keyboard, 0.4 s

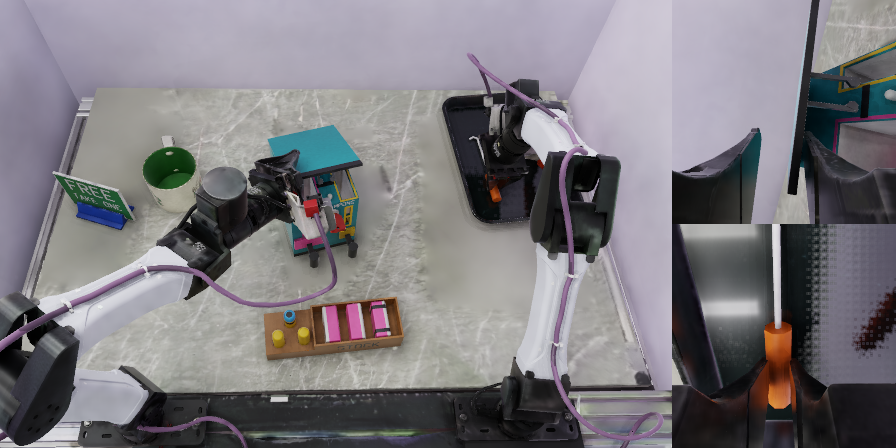R 359 955 658, -4 96 27, 99 0 12, 16. L -42 724 528, 70 16 70, 27 84 -46, 30. Camera 975, 2 87 50, 100 -3 0

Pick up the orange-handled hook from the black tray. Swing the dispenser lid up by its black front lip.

R> r50 s19 e2 x16 L> a13 r38 w42 k13 q2 l15 x1
